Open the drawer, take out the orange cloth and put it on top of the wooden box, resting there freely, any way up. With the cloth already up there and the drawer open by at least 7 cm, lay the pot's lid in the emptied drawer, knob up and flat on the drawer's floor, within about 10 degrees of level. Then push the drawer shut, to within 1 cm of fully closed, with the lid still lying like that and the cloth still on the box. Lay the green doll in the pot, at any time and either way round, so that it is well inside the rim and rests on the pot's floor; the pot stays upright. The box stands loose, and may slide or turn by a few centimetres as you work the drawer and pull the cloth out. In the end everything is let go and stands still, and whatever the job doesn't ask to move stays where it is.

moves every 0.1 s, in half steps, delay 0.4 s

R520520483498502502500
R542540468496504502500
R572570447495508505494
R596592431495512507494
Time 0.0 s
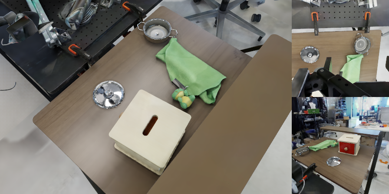C563 R468563374511598517562480576089e387479455

R611606423495514509491
R620608416497514508500
R624606410497516510493
R627604405497516508500
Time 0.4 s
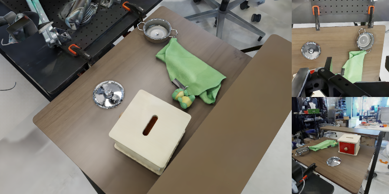C563 R473568369511598514563482575085e392478451

R627604405495516509492
R629604405495516509500
R629606405495516509493
R629606405495516509500
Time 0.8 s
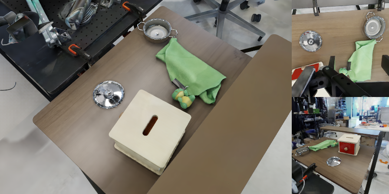C563 R488584359509599510568487572076e409475437

R627612405495516507493
R623620408495516507500
R614628413495516507500
R607636420495516507500
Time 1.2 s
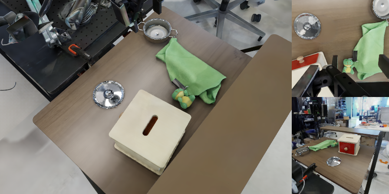C563 R504600347505600506573492568068e429479421

R590622432495512505500
R576608444494510503500
R553568459496508502500
R535532471498506500500
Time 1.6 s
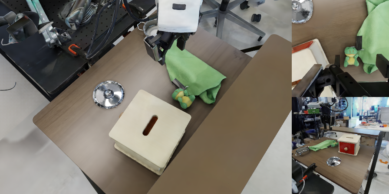C563 R520619334501600502578498563063e448492408

R524506481
R517492488
R511490491
R507494495
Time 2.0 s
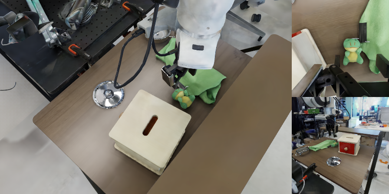C563 R527633329499600501579500561063e458503402

R506498497
hold
hold
hold
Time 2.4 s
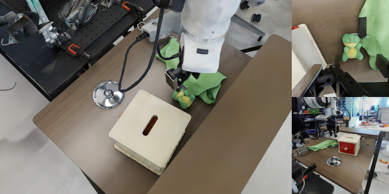C563 R529633328500600499580500561063e459504401

hold
hold
hold
hold
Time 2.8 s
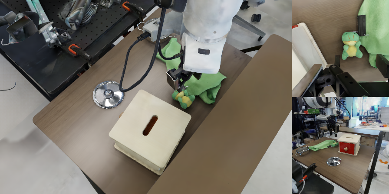C563 R530633327500600499580500560063e459505401

hold
R500528496500500500492
R501554490500500500492
R503554490500500500494
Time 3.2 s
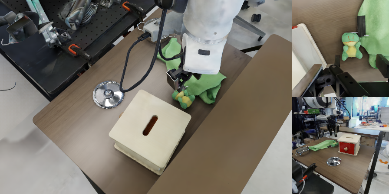C563 R530633327500600500580500559063e460506400

R504562487
R506560487
R508556487
R509542489495498495500
R509534489497498494500
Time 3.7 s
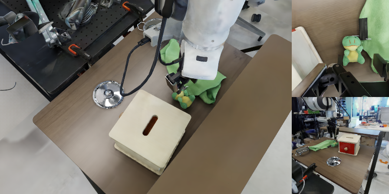C563 R529640328498600502581501559055e462508399

R509528489497498494500
R509524491497498494500
R509524491497498494500
R509524493497498494500
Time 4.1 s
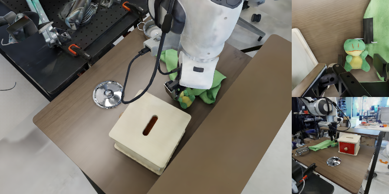C563 R529646327498600501581501559055e464512397

R509524493497498494500
R509524493497498494500
R509518493497496494500
R509512493497496494500
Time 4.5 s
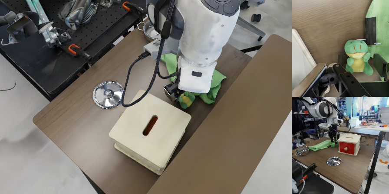C563 R529650327498600501581501558055e465515396

R509506493497496494500
R509504491497498494500
R507502491497498494500
R505502493
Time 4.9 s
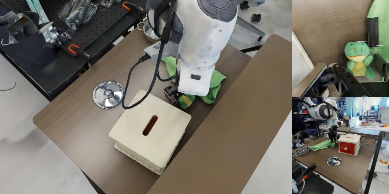C563 R529653327498600501581501558055e466516396

R502502498
R500502500500496498460
R500500502500496500460
R498500502500498500460
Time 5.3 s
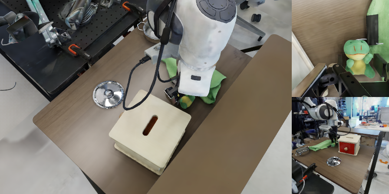C563 R530653326499600500581500558055e466517395

R498500502500500500460
R498500502500500500464
R498500502500500500466
R498500502500500502466
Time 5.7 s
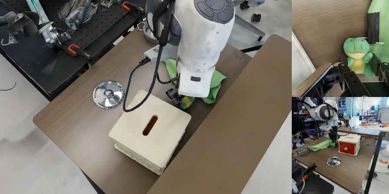C563 R530653326500600500581500559037e465517395

R498500502500500502467
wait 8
R496498500
R496498499
R496498499
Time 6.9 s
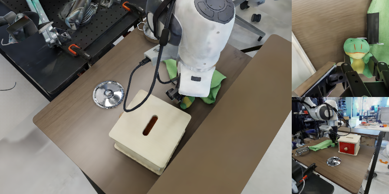C563 R530653326500600500580500560034e465517395

R498498498
hold
hold
hold
R500462502
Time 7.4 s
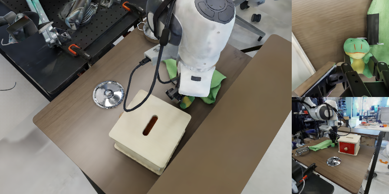C563 R530653326500600501580500560034e465516395

R499426504
R487402544500494498490
R474390584500486498490
R454418635500478500490
R439448669500472500490
R430474684500470500490
R429486686500468496490
